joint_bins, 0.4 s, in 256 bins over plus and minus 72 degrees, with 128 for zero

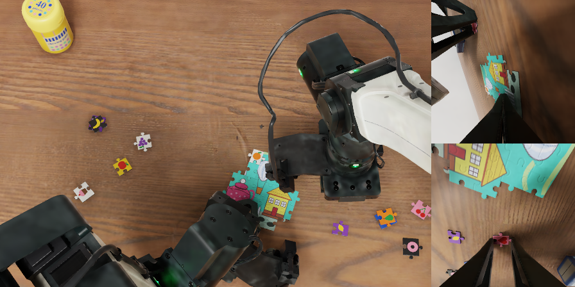R joints 25 115 71 -47 0 -69, 315 -102 13, -2 -1 -100, 100 8 -2, 23. L joints -47 106 21 46 -16 79, 275 16 12, 71 -37 -60, -52 30 -80, 0. Camera 5 1 850, 39 7 -92, 6 -100 -5

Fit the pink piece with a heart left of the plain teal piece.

131 125 137 120 128 135 50 128 131 125 127 130 129 0
